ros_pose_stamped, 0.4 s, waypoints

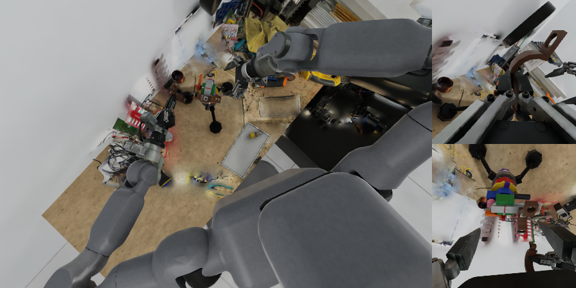R 447 -56 327, 27 46 -84, -91 42 -7, 88. L 474 128 323, 75 -65 -8, -48 -63 62, 7. Camera 172 95 1094, 11 -5 -99, -39 -92 0
right_pose: {position: {x: 0.4465, y: -0.0565, z: 0.3274}, orientation: {x: -0.526, y: 0.803, z: 0.123, w: 0.252}}
right_gripper: {position: 0.0881}
left_pose: {position: {x: 0.4737, y: 0.1278, z: 0.3233}, orientation: {x: 0.735, y: -0.018, z: 0.523, w: 0.431}}
left_gripper: {position: 0.0070}

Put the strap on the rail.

right_pose: {position: {x: 0.4473, y: -0.0562, z: 0.3268}, orientation: {x: -0.525, y: 0.803, z: 0.121, w: 0.253}}
right_gripper: {position: 0.0882}
left_pose: {position: {x: 0.4788, y: 0.1040, z: 0.3233}, orientation: {x: 0.711, y: 0.068, z: 0.517, w: 0.471}}
left_gripper: {position: 0.0000}
